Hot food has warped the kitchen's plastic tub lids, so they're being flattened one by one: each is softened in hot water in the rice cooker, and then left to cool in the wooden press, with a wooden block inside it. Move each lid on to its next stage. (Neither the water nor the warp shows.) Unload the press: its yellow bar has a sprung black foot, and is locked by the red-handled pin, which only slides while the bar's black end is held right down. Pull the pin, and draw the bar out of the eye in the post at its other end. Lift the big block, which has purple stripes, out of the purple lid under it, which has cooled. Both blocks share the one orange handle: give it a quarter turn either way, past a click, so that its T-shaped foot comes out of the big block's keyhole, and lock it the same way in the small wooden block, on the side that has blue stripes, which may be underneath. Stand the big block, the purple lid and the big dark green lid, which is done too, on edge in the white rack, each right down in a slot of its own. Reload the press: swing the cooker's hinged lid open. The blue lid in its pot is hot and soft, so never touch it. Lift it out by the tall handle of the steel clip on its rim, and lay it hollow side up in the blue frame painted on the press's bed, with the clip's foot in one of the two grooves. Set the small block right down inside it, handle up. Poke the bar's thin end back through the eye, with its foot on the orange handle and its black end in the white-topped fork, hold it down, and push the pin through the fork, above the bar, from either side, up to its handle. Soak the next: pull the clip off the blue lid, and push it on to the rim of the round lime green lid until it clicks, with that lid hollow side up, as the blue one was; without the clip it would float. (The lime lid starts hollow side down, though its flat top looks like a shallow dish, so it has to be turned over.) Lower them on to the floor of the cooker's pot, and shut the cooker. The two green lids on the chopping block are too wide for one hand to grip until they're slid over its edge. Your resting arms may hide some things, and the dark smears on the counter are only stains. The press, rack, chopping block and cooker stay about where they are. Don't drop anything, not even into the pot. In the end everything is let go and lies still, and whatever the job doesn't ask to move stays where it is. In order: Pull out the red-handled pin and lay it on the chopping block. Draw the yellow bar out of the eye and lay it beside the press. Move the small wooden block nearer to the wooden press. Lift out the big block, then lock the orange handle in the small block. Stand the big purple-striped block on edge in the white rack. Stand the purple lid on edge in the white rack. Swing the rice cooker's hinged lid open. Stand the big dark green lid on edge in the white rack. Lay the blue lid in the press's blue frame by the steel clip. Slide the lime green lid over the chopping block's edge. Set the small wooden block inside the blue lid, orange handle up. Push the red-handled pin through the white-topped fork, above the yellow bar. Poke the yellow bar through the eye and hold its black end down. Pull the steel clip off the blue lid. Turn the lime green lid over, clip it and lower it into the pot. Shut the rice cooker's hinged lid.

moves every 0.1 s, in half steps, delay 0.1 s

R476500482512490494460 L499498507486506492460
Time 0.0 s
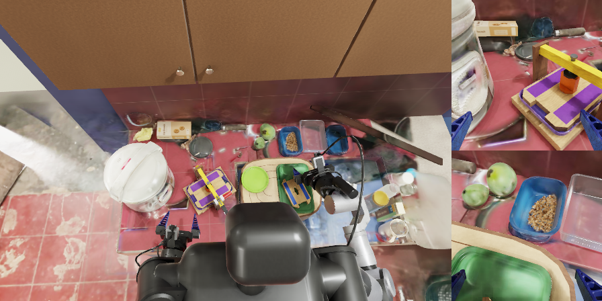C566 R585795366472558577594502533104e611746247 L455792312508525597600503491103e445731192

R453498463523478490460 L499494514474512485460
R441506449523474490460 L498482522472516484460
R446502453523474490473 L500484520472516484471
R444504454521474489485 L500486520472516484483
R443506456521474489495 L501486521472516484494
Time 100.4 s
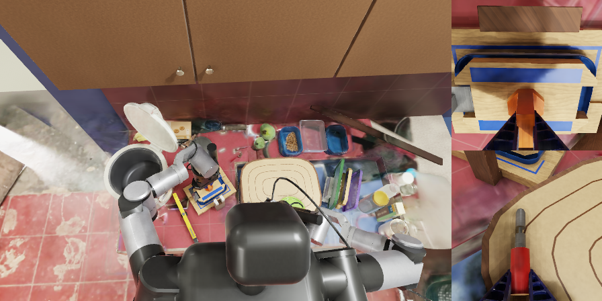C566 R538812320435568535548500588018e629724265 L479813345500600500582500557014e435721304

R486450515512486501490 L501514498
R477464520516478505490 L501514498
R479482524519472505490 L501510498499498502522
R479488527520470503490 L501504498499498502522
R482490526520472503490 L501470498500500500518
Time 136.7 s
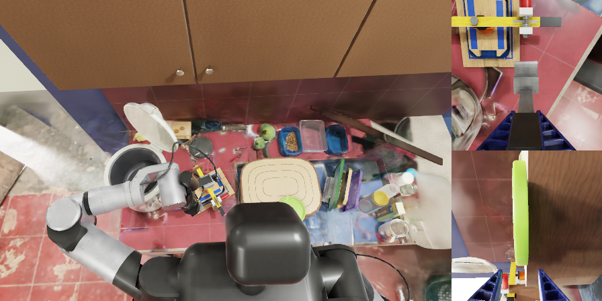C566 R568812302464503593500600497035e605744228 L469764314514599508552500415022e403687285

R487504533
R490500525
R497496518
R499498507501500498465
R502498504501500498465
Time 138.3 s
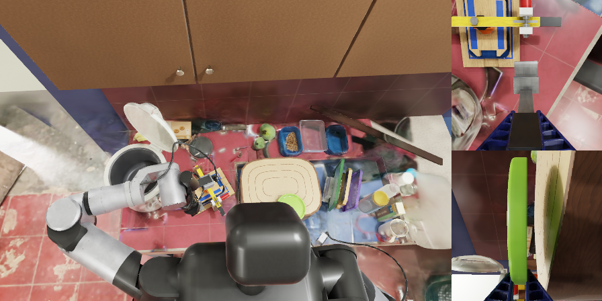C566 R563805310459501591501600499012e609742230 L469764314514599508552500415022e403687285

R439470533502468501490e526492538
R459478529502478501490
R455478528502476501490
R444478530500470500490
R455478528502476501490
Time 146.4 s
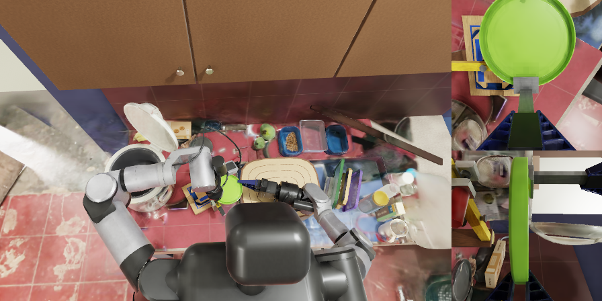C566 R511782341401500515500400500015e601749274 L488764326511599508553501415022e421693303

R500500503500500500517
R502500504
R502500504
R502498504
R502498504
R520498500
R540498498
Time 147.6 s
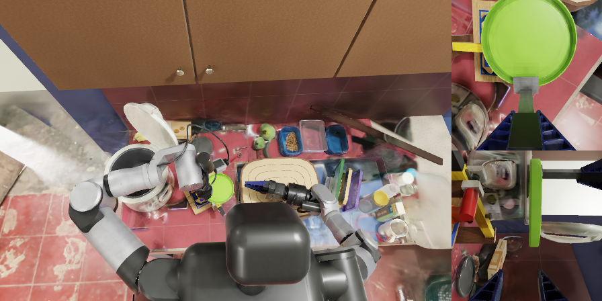C566 R519783339401500514500400500034e604747272 L478759326511599509557501418022e413689297

R534496501 L447476499500490500490
R542500502 L432470503500488500490
R526500502 L462482501500494500490
R514500505 L460486502501492498490
R506498505 L444482504501490498490
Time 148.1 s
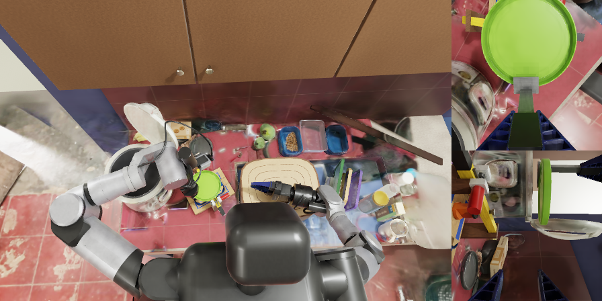C566 R524783338401500514500400500034e606746272 L466754326511599509563500423022e405684288

R506498505 L430478509500488500490
R506498505 L434482510501488498490
R506496505 L430486512501488498490
R506496505 L430488512500488500490e479492458
R505496506 L431492514500488500490e484496465
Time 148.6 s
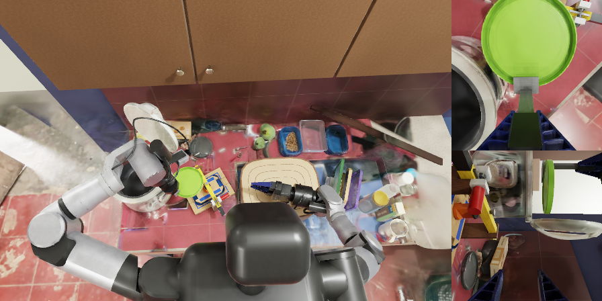C566 R525783338401500514500400500034e606746271 L449750327510599511570501429022e399679276

R505498506 L429496516500490500490
R505498506 L428496518501488498490
R505496506 L459496511501492498490
R505496506 L456498511501492498490
R505496506 L442498516501492498490
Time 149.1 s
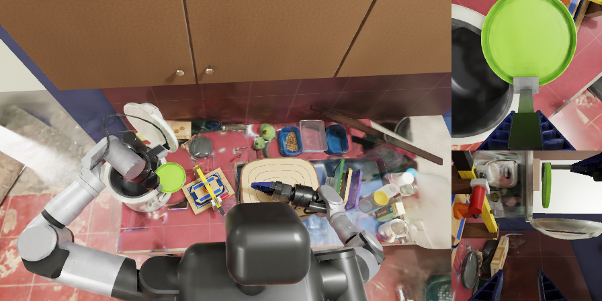C566 R525783338401501514499400501034e607746271 L433750330510599511575500434022e396677269

R505496506 L424498520500488500490
R505496506 L456500511500494500490
R505496506 L454500510500492500490
R502498504 L441500515501492498490
L425498518501488498490
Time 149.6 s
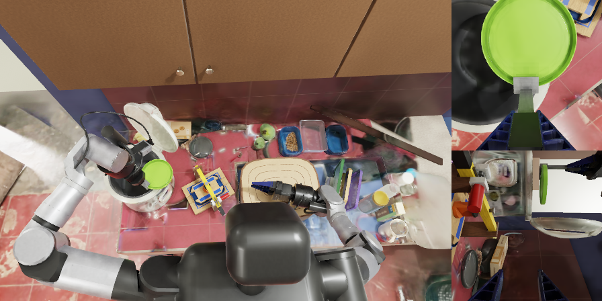C566 R525783338401500514500400500034e607746271 L418750334509599512579500439022e395677267

L455498513500492500490
L454504510500492500490
L443510514501494498490
L441510515500492500490
L461534511500494500490
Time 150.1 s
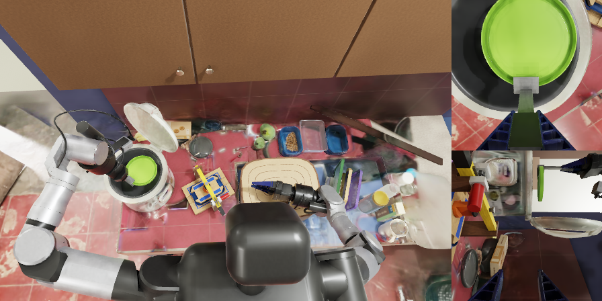C566 R525783338401500514500400500034e607746271 L405751337508599513583500444022e395678266

L474558508500496500490
L483572502
L494572501
L500556500
L501556498
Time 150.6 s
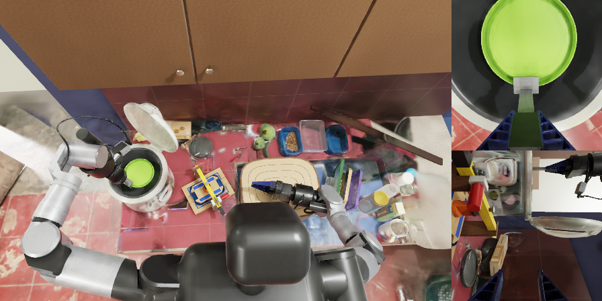C566 R525783338401500515500400500034e607746271 L400765338508599513584500446022e395683268

L500564503e498538503
L498556499e499536502
L502548501
L498550503
L500554500
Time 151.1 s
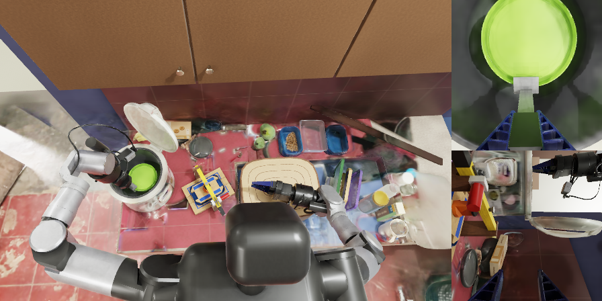C566 R525783338401500515500400500034e607746271 L400781338508599513584500446022e395690270

L497550500
L499540502
L498532499
L499522502
L499516502
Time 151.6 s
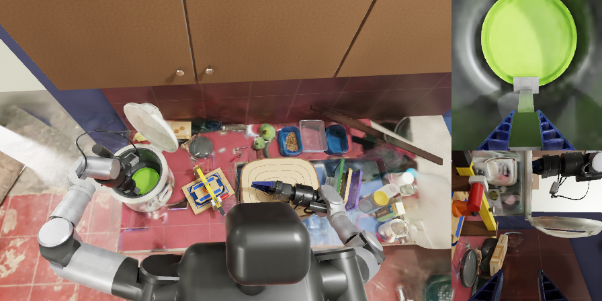C566 R525783338401500515500400500034e607746271 L400790338508599512584500446022e396695271

L498506503503500500528
L498502503503500500528
L498500499500500500523
L500500500500500500505
hold
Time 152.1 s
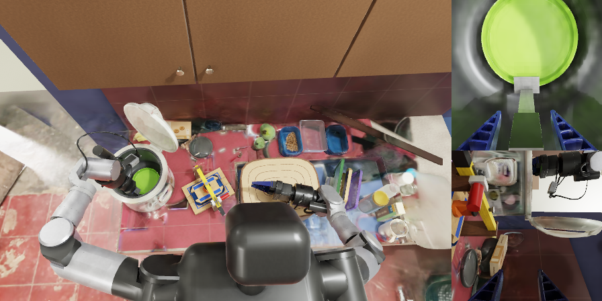C566 R525783338401500515500400500034e607746271 L400791338508599513584501446048e395696271

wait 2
L498470499
L495440494
L492430497
L498456496
L500464497
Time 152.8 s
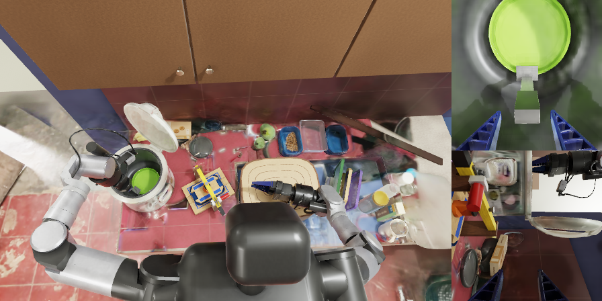C566 R525783338401500515500400500034e607746271 L399782337508599513584501446049e394690268

L498464496
L497464500
L498472499
L500476497
L498480499
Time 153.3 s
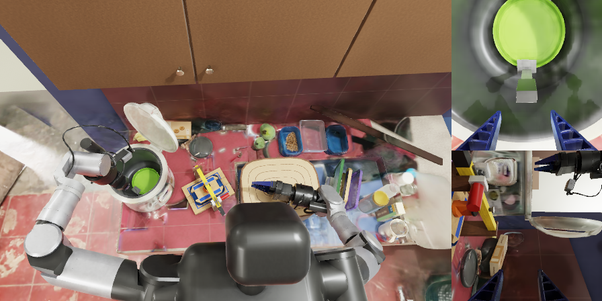C566 R525783338401500515500400500034e607746271 L398774336508599513584501446049e394686267

L500484500
L500484500
L498484499
L498484499
L500490500
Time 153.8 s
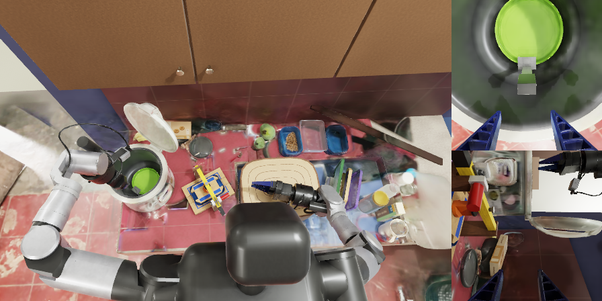C566 R525783338401500515500400500034e607746271 L398770335508599513584501446049e394684266

L502494501
hold
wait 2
Le496528495
Le495558491
L502504497e496574492
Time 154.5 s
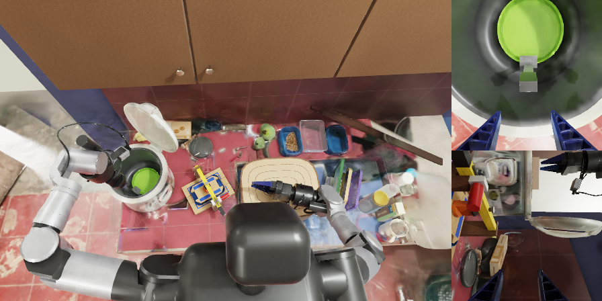C566 R525783338401500515500400500034e607746271 L398769335507599513584501446049e394687265

Le502574494
Le507572501
L503502502
L503500502
hold
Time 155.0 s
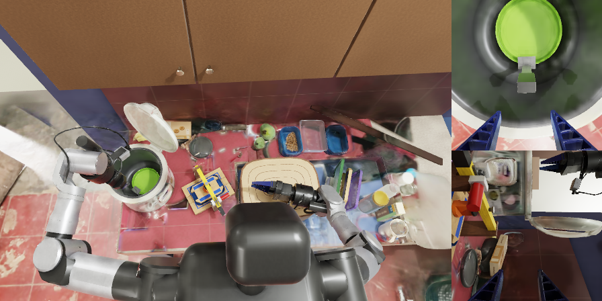C566 R525783338401500515500400500034e607746271 L398769335508599513584501446049e394702264

hold
hold
L510484513502486491540
L520468526503472482540
L524458534507468478540
L525458532507470478521
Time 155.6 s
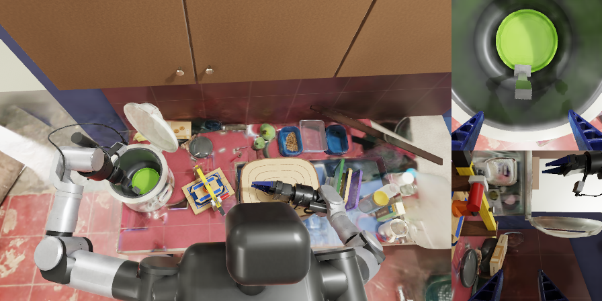C566 R525783338401500515500400500034e607746271 L401765339514598516590494457088e394702266

L525458532506470479509
L525460532506468479500e499482507
L525460532506468479500e498480503
L520458533505470481500
L523458533506470479500
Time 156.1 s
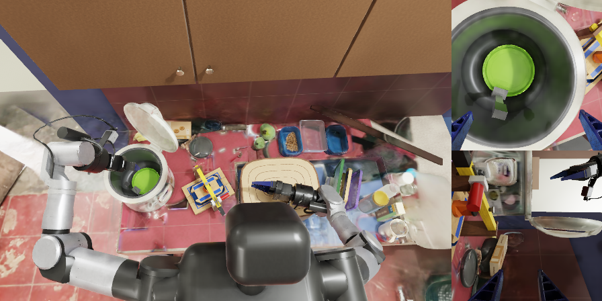C566 R525783338401500515500400500034e607746271 L408754347526593527596478484102e395699267

L524458534508468481500
L525460532508470481500
L525458532506470479500
L524458531506470479500
L527458534506470479500
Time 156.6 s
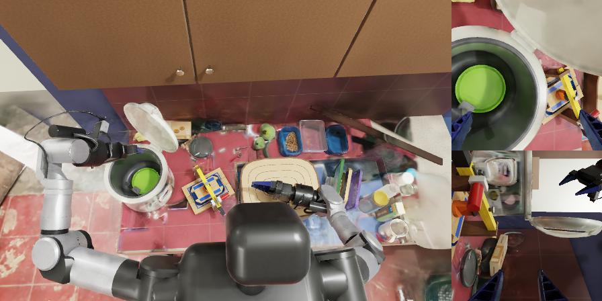C566 R525783338401500515500400500034e607746271 L414743355533585541591460510102e395699268

L525460532506470479500
L527460534509470479500
L527460531508470481500
L528460529506472479500
L524460531506472479500
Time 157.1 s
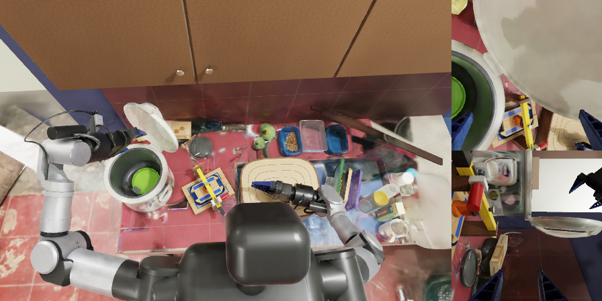C566 R525783338401500515500400500034e607746271 L420732364535576555575443532102e394699266

L524460531506470479500
L527460531508470481500
L527460531506470482500
L524468531505474484500
L524472534507478485500
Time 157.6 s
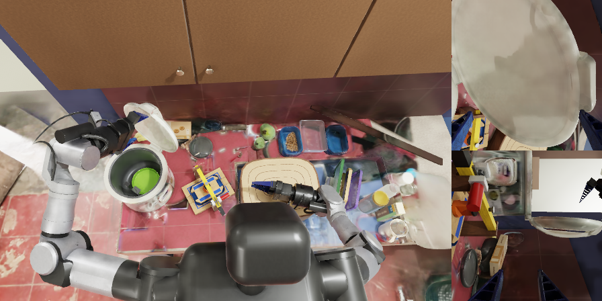C566 R525783338401500515500400500034e607746271 L426721372530567568551429547102e394699267

L525500540503486490500
L526522545502494494500
L525538550
L524542551
L505526514503498500500
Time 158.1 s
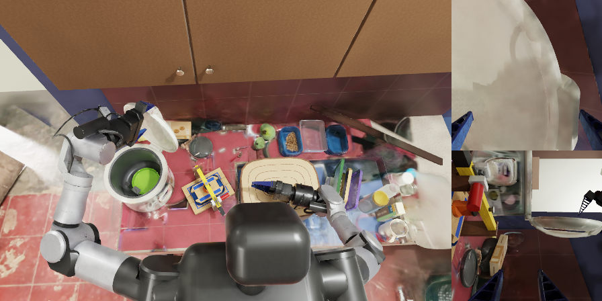C566 R525783338401500515500400500034e607746271 L432724383528563572542424550102e397702272

L484506478506498502500
L474498462508496503500
L478500460506496502500
L476502456506496502500
L476502453506496502500
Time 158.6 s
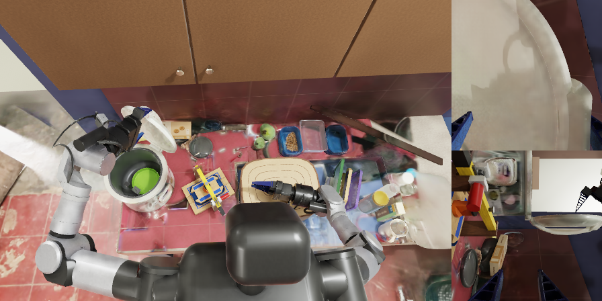C566 R525783338401500515500400500034e607746271 L428725378525559577542422546103e394704264

L472504448506496502500
L469504445506496502500
L467510441506496502500
L467514439508496503500
L478512460505496504500
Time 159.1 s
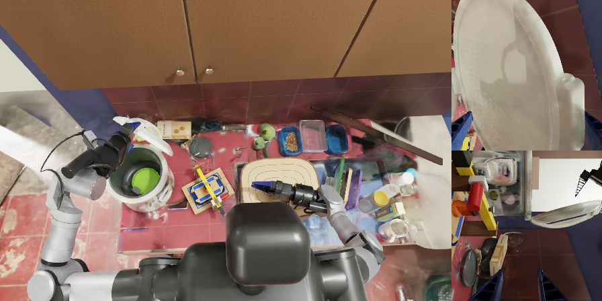C566 R525783338401500515500400500034e607746271 L420725365521554582542420542103e393707247

L478516460505496504500
L471518447508496503500
L473520454504496501500
L476522456506496502500
L474528449508496503500
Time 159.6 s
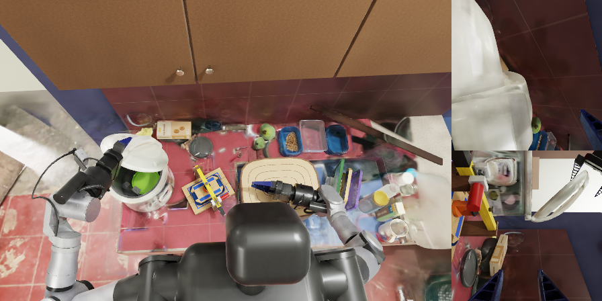C566 R525783338401500515500400500034e607746271 L413730353516550585543419540103e397717233

L471528452506494502500
L473528456509494502500
L473534454510494503500
L476536456506494502500
L478536460506496502500
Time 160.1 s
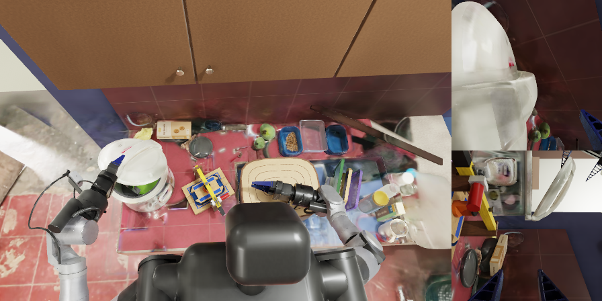C566 R525783338401500515500400500034e607746271 L405740340510545589544418536103e408727217

L478542460508496503500
L479542466506494502500
L482544468506494502500
L479550466508494503500
L482542474504496501500
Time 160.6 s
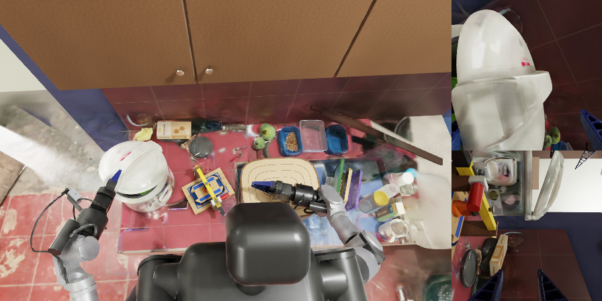C566 R525783338401500515500400500034e607746271 L401749332506540592546418533103e419733209

L486542479503496500500
L486550476506494502500
L486560476506494502500
L489556481504494501500
L492548491504494501500
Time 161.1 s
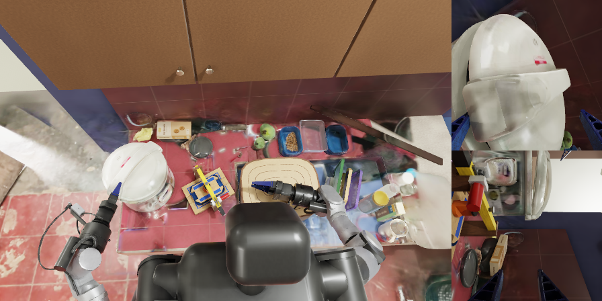C566 R525783338401500515500400500034e607746271 L397762325502536593548418531103e429739206

L495544496
L497522500
L500508500
L494500482
L489500466
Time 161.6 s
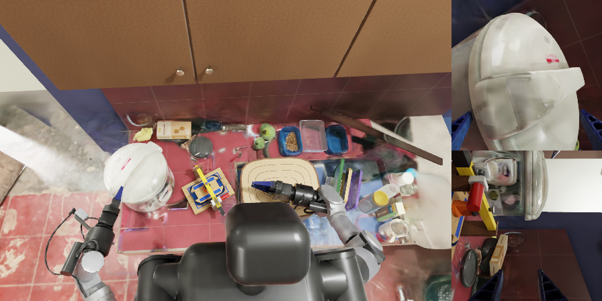C566 R525783338401500515500400500034e607746271 L397769324501534594548417530103e434742206

L485504461
L492504478
L494504482
L493502479
L492502478e499486484
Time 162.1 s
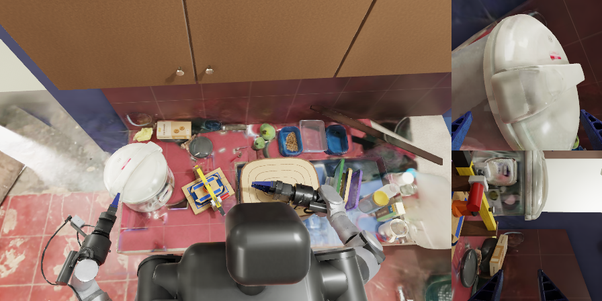C566 R525783338401500515500400500034e607746271 L395769318501534594548417530103e436741204

L494502482e497486485
L494504485
L494504485
L494502485
L494502488
